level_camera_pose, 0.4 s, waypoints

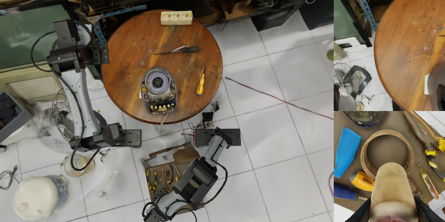R -13 1200 -187, 2 100 2, -77 0 63, 39. L -273 798 371, 0 88 48, 100 0 1, 98. Camera 1104, 0 98 19, 100 0 0
R497800203502600502423500563039 L432699343500588548600500501098

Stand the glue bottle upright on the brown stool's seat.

R496800201501600501422500562026
